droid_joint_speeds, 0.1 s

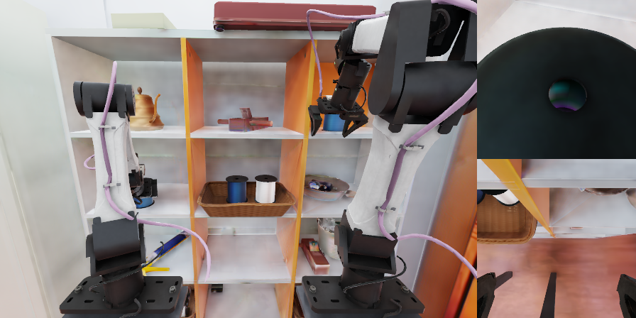R joints -12 75 91 -79 -7 -10, 279 -260 614, 47 3 -88, 0 -100 -3, 90. L joints 24 111 41 37 5 3, 423 398 356, 80 28 -54, 32 -95 0, 90. Camera -299 13 676, 97 -1 -24, -1 -100 1

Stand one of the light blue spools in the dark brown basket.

[0.00, 0.00, 0.00, 0.00, 0.00, 0.00, 0.00, -0.02, 0.00, 0.02, -0.04, -0.01, -0.01, 0.44]
